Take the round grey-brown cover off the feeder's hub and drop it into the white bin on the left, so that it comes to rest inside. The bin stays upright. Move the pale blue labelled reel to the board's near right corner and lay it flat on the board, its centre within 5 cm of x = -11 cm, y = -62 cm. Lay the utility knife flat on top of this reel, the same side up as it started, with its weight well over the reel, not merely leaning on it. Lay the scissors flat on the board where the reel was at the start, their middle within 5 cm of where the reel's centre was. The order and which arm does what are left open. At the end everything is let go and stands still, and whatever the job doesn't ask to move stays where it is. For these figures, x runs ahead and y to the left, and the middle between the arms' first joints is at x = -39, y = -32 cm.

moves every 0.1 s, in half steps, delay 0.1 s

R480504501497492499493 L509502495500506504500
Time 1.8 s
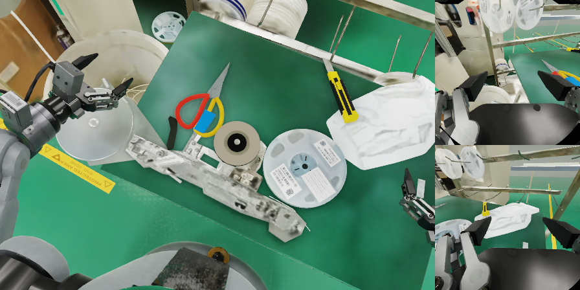C573 R600674290509529595600500490099e557680140 L445677348558530576579500439098e377683211

R460508505494486497493 L518504491498512510500
R443512507490480494486e554448474 L529508482497520515500e434444530
R432514508488476495490e569434473 L536512479497526520500e418424541
R429518508487474496485 L540514477497528520500
R429516508488476495489 L542514476497528520500
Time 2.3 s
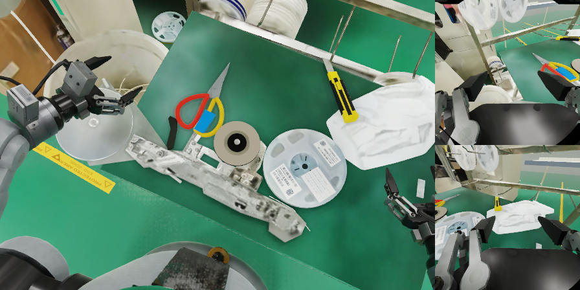C573 R586677292494537593600496508081e568671138 L454678344566540563566509425098e365672220

R429514508488476495485e567444499 L542514476495528521500e439422568
R429514508488474495489e580432501 L542514476496530522500e439410577
R431516507488474495485 L542512476496530522500
R431516507488476495489 L542512476495528521500
R429514508488476495485e578438532 L543512475497528520500
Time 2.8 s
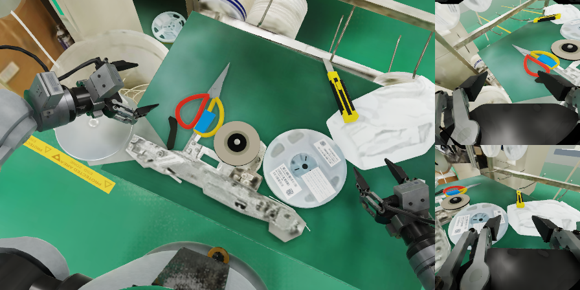C573 R569681294477547585595494529059e585658141 L465682337571556543541517410098e353653240

R428512508488474495490e586424539 L543512475497530520500e478404593
R429518506488474495485 L543512475495530521500e487392600
R431516507488476495489 L539512480496528522500
R433514506488476495485e579416569 L540512477495528521500
R433514506488476495489e581390582 L540512477495530521500
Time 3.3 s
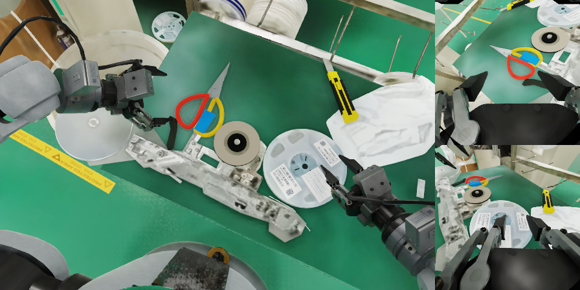C573 R549684296460557572585495552036e605636158 L478685329567572519508519402098e354626267

R435520505487476493485 L540512477496528522500
R437518506487476493489 L539510480498528522500
R437518506487474493485 L541512479497528520500
R439520505489474492489 L541510479495528521500
R439522505489476492487 L541510479496528522500
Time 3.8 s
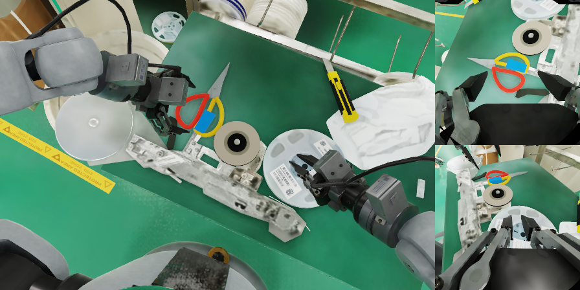C573 R533687298449565557572497569016e618607183 L488688323555583502480515403098e366603287

R437516506488478495491 L540508481497528520500
R464508505494486497495 L524504490497516511500e561444536
R471508506495488496492 L525504492498516513500e567444533
R466508504494486497494 L529508487498520517500
R471504504495488498500 L528504488498516510500
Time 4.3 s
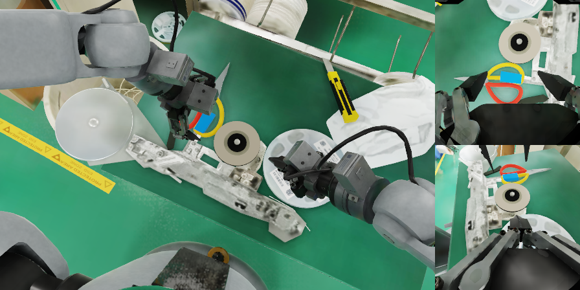C573 R522690298444571544561500579000e617593204 L496690318541591489459508409098e385587300

R490502503 L521504493497512508500
L519504490498514510500e559468519
L523500492500512509500e558468515
L515502494497508508500
L512502496498506505500
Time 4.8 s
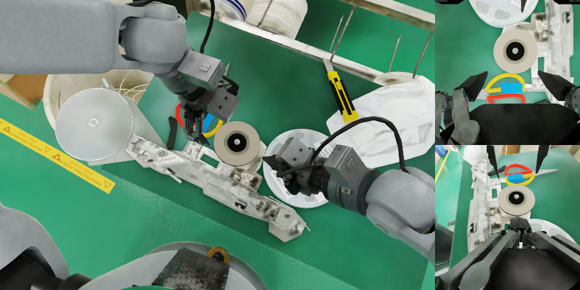C573 R521690299444571542560500580000e616591209 L501691316531594484448503415098e400580306

L512500496498506505500
L514500493498508505500
L515500494498508505500
L511502494497506504500
L506500499e518488500
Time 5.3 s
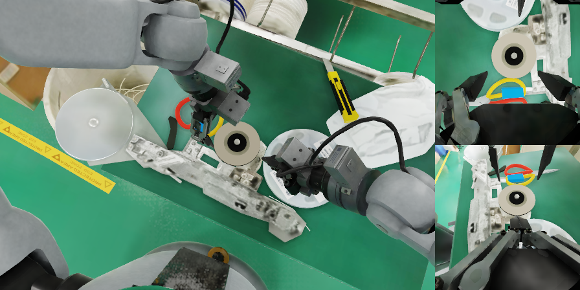C573 R521690299444571542560500580000e616591209 L503692314526595481443500418098e406578308

Le510488497
hold
hold
hold
hold
hold
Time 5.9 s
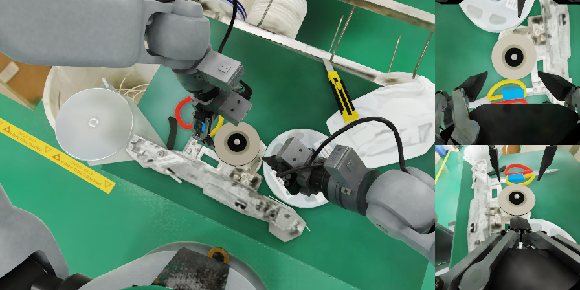C573 R521690299444571542560500580000e616591209 L503692315526595481443499418098e408578308

hold
R495512498 L501510497
R489524497502502499500 L500520496
R486530494 L495528491
R483530489 L494530489
R490524494 L499524489
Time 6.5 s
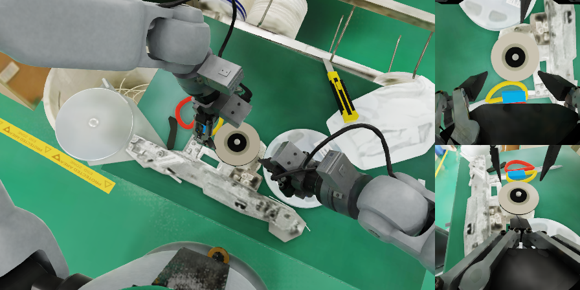C573 R519695298444571543561499579000e616592212 L504696314527594481444500417098e409579309

R496518497 L503518492
R500512500 L507514492
R502510499 L510510488
R504512498 L511506487
R504514498 L510504488
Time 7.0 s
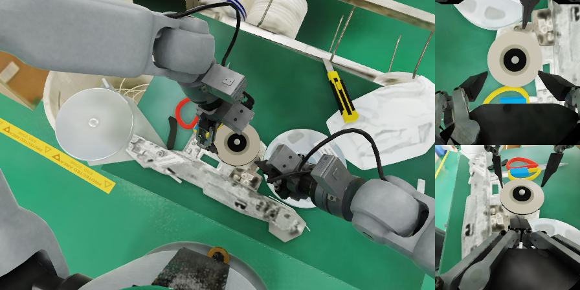C573 R517697299443570544560499580000e616593215 L505699312526595481443500418098e411580311

R504514495 L507502492
R506514495 L503502494
R508514494 L504502495501502497471
R508514494 L504502495502502499471
R508514494 L503500496502502499476
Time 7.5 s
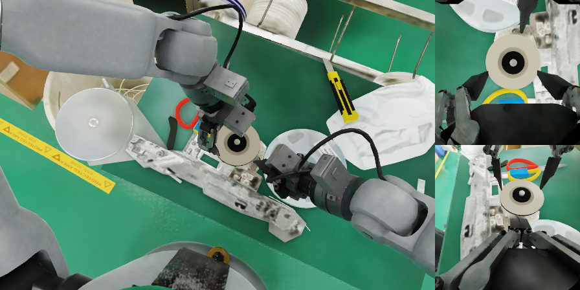C573 R517697299443570544560499580000e616593215 L505698311526595481443499418093e411580311

R508514494 L504500498502502499477
R506514495 L504500498502500499477
R508514494 L504500498501500497477
R508514494 L504490498
R508514494 L504482498e500484491
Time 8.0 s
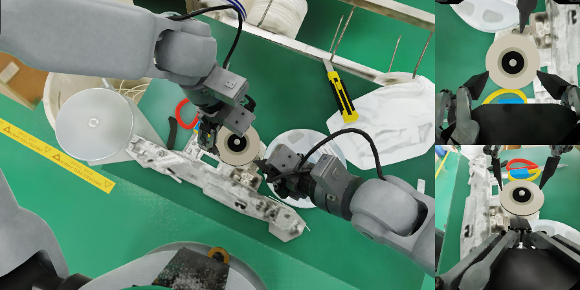C573 R517697299443570544560499580000e616593215 L505698311526595481443499418093e410579310

R508514494 L502472499e497480486
R508514494 L501466502
R508514494 L487458509
R508514494 L477448517
R508494494497500499514 L467454531502494499490
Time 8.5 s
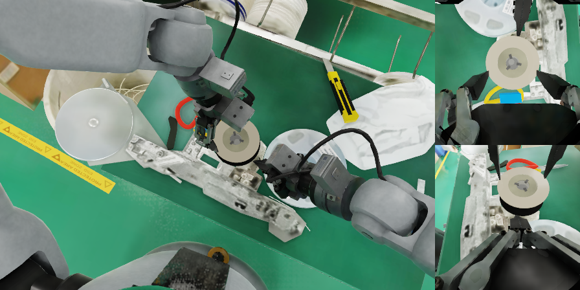C573 R517697299443570544560499580000e615592215 L503689313527594481443499418093e406576306

R509474495497500499507 L458466540503490501490
R511472508493504490506 L449482545501486502490
R510478519487506484500 L449490549503482501490
R512488528484508479507 L447496550501482502490
R521494536483510475506 L448496547501482502490
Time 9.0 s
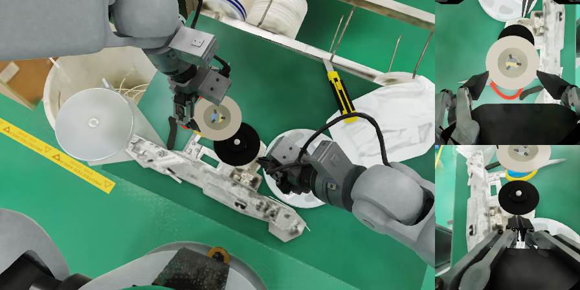C573 R520693300452579538564502577008e611586219 L492683323529594484455499411093e396575300

R521496536480508474509 L453496547503482501490
R522496538480508474506 L458496540503486501490
R515494528490506485500e437432549 L472498524501492502490
R515494528490506485507e423426547 L488500511e503488494
R525502523483508477506 L495502503e509486495
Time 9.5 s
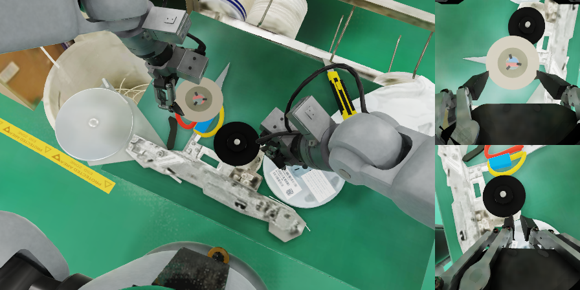C573 R524694307472593524570503571020e596570235 L484683331530595488464500407093e390576297

R518498527489506483500
R512496523491506487506e432456533
R512498519491506487505e418448534
R516498521493504486500
R516500517492504489500
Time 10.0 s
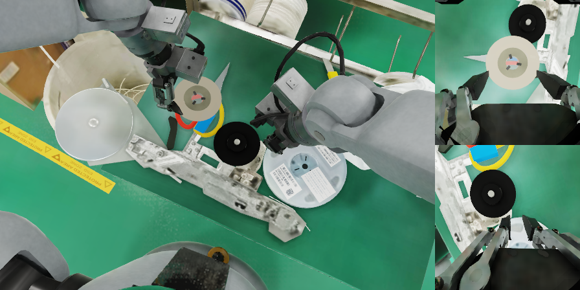C573 R527694311483597517573501568026e580560243 L484683331530595488465500407093e391575297

R510498511495502494500e445472515 Le509488495
R506498511495502494500e437470517 Le509488495
R516498514494504488500
R512498514494504489500
R506498508
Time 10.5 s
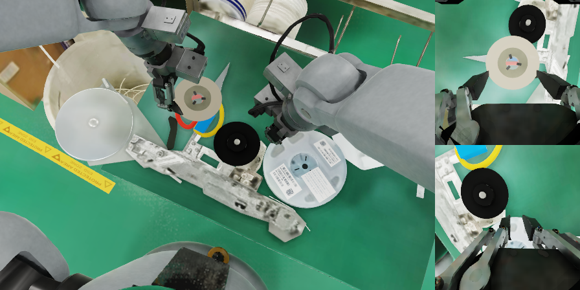C573 R529693314491599511575499566026e570556248 L484683331530595488464500407093e392574296

Re488494502
Re489494501
hold
hold
hold
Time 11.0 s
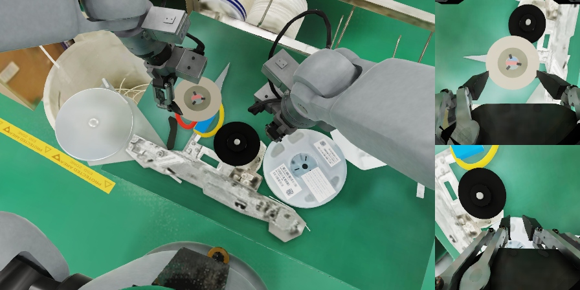C573 R529693314491599511575499566026e567556249 L484683331530595488464500407093e390574295

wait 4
R503512496 L484500513502494499490
R506524495498502501500 L467502524501486497490
R504532491 L452504534500480496490
R503530496 L448504539500478496490
R511518487 L446504544503478496490
R524508476 L444502545504478498490
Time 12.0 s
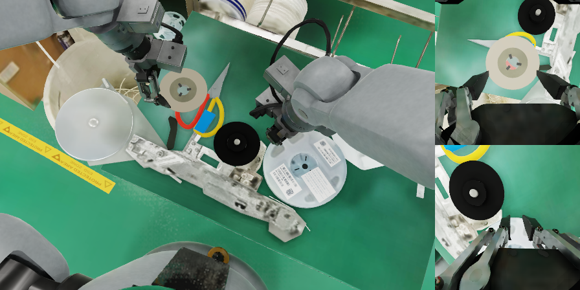C573 R531699313491599511576500565026e569558250 L472683338536593494482500402093e381578291

R533504469 L443502546503478496490
R535504468 L443502546503476496490
R534502466 L441504547504476498490e473508474
R534502466e505484475 L444502545503478496490e478504475
R530504462e500484475 L445500542500476496490
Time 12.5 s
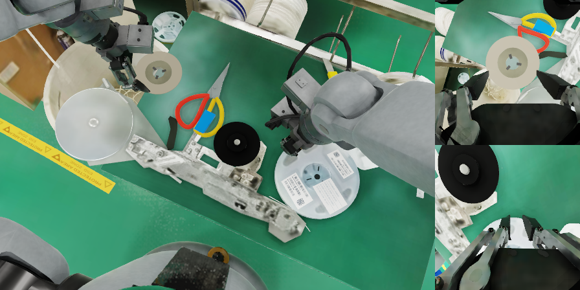C573 R539699306490599511576500565026e574556244 L458684349540592503503502400093e372583284

R534504462 L445500542502476495490
R532504461 L445500542502476495490
R530502462 L444502543500476496490e484508482
R532502458 L444500543501476497490e489500483
R535504455e502484470 L444500543503478496490
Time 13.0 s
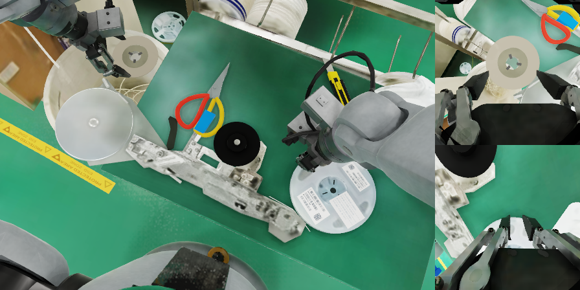C573 R547699298491599511576500565026e576553237 L445685359542590512523502403093e367586279

R536502452e499482467 L445500542502478495490
R544504446 L443502541500476496490e491504487
R541504445 L444498543500476496490e496496488
R537502449 L443500541501478497490
R523502466 L465500527501486497490
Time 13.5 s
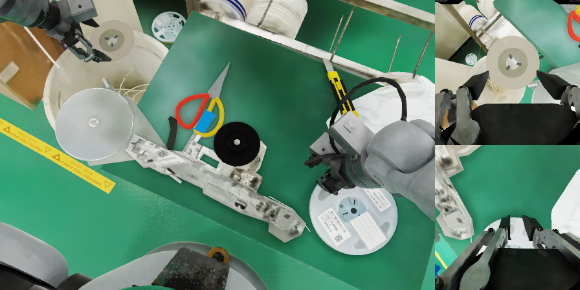C573 R556699287491599511576500565026e578551229 L433685367542588520540501408093e365587276

R518502470e490488485 L471500522501486497490
R521502471e487486484 L469500523501486497490e507484496
R524502467 L466502522501486497490e512476501
R517502476 L472500519500490500490
R512502480 L478500514500492500490
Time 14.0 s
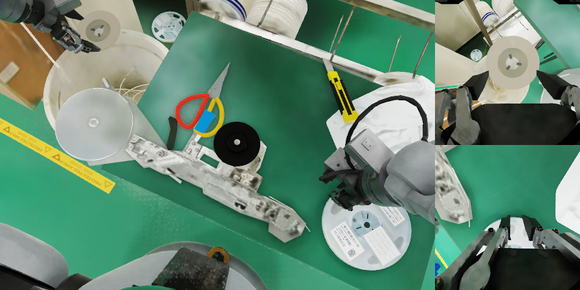C573 R561699281491599511576500565026e578549224 L426685372542587524550500413093e365586276

R512502480 L482500514500494500490
R512504480 L483500511500494500490e508486503
R511504483 L483500511499494498490e511484503
R510502484 L483500511500494500490
R510502484 L483502511500494500490
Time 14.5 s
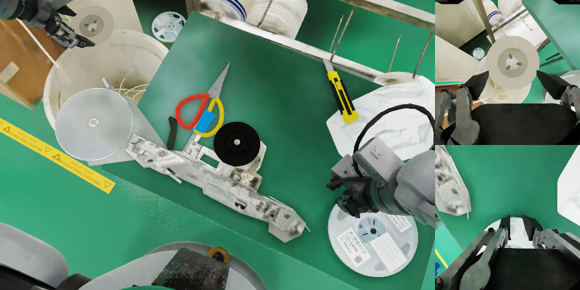C573 R563699278491599511576500565026e579548221 L423685375542587527554500416093e366584276

R507502487 L489502508
R503502492 L491502505
R501502493 L496502500e507490501
R501502493 L496502502500498500514e510486502
R500502496 L496502502500500500506
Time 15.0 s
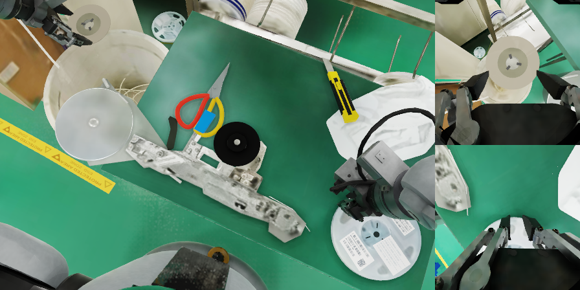C573 R564699277491599511576500565026e579548220 L422685376541587528555500417093e366583276

R500504496 L497504499500500500505
R500502496
R500502496
R500502496
R500502496
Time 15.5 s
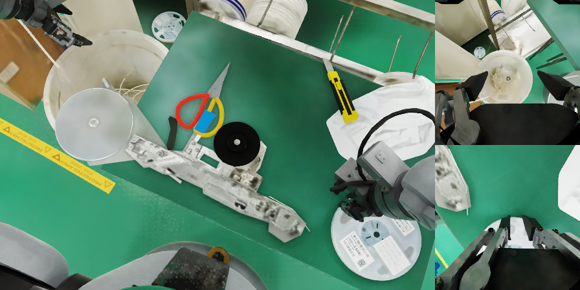C573 R564699277491599511576500565026e579548220 L422685376542587527556500417097e367583276

R500502496
R500502496
R500502496
hold
hold
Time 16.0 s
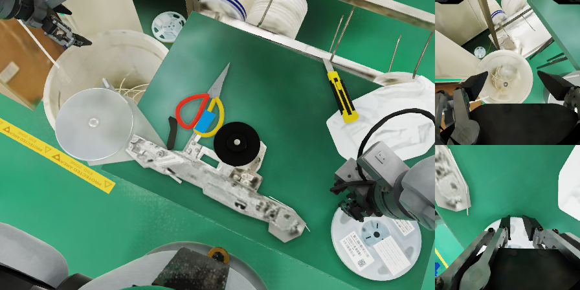C573 R564699277491599511576500565026e579548219 L422685376541587528556500417097e367583276

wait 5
R495484503 L518500491500496500500
R488466511 L537500481500492500500
R487456540505502502500 L558500469498492496500
R494456557510504502500 L564502467498492496500e514476497
R503468571512508501506 L566500466499490498500e522468502
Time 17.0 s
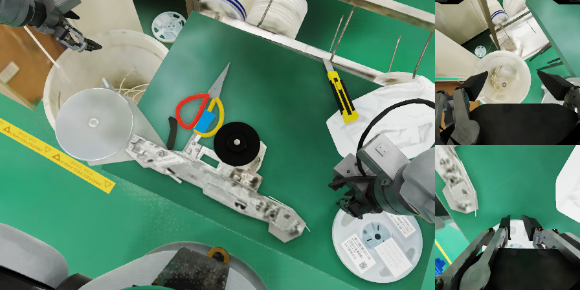C573 R562693280490599510577502563026e577547219 L430685372539587531561501421097e367581275

R508480579513512502506e490500523 L562504463497490499500
R510488583511514503507e494506532 L565504461496490497500
R511490582513512502500 L566502466499490498500e527468508
R511490582513512504500 L565504464499492498500e538460512
R509488581512514505500 L561506461497492499500
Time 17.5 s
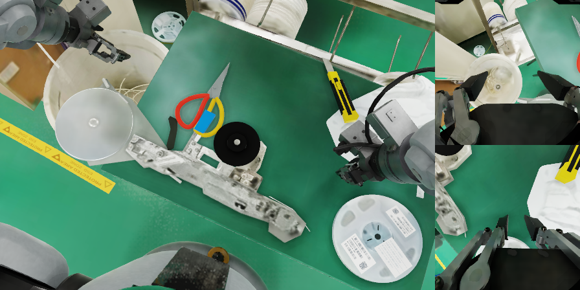C573 R564691296488598519585500553035e577548224 L445686365536586535569501428097e373574276

R508488584513514504505 L561506461497490499500
R510488583513512504505 L562502463497490499500
R509488581513512504505 L565504464497492499500e540472520
R510486583513514504500 L563504465499492498500e545470522
R507486582513512504500 L560504464499490498500
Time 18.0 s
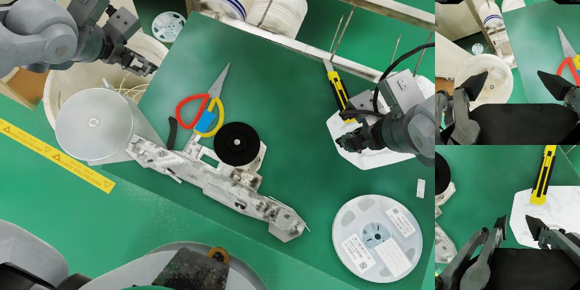C573 R567690315487595529591500541040e580553231 L461687356532586539577500436097e382568281

R508486584513512502500 L560504464497490499500
R508486584513514502505 L562504463497492499500
R509486581513514504505 L560504464497490499500
R508486575512512505505 L560506464497490499500
R508486571511510503500 L561504466500490500500e539498532
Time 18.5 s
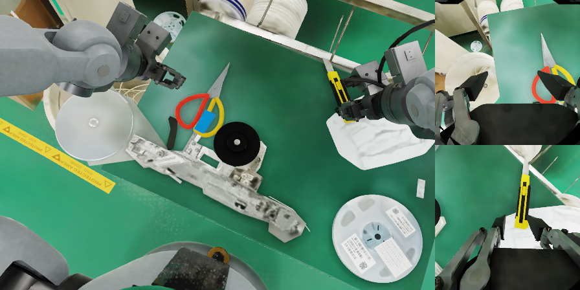C573 R569690332488592537596501529046e581557237 L476687349528587542583500444097e393565288

R504486547509506500500 L558504465500490500500e538504534
R500488525506500499500 L560504464497492499500
R497488515 L538504478
R496488513 L529502482499496498500
R497488515 L531502482499492498500e511518526
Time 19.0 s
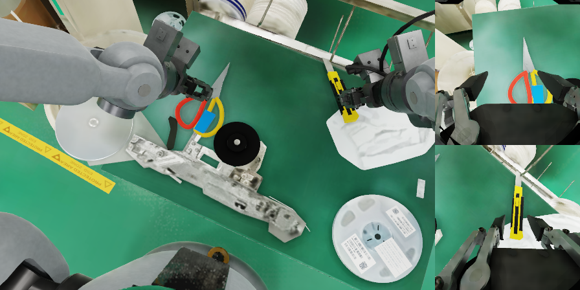C573 R569689335488591539596501528046e581558239 L486688343525586544587501450097e402565294

R497488515 L534502478497494499500e507526530
R499492512 L527502483496496497500
R501494506 L521500489
R500496504 L518500491499496498500
L516500492e494530523
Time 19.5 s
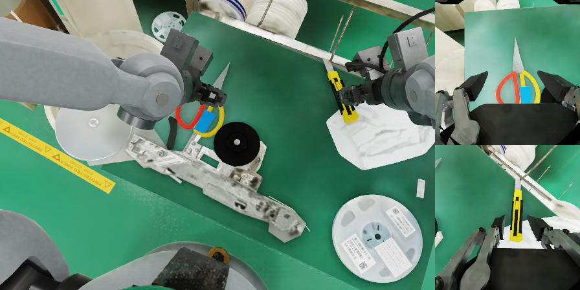C573 R569688336488591540596500528046e581558239 L492688340524586544588500453097e404567298

L516502492498496501500e487538527
L517502493
L518498495499498498500
L511498494e493524517
L505500497e488526515
